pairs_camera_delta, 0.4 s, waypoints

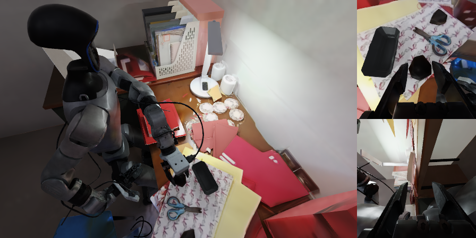R -162 205 647, 67 -54 51, -9 62 78, 47. L 7 205 529, 34 91 23, -86 40 -31, 45. Camera 647, 0 -60 -80

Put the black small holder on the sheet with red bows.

R: position x=+0 y=+0 z=+0 grip=-1 | L: position x=+4 y=+11 z=-1 rotation rx=-0.7 ry=+1.6 rz=-0.4 grip=-45
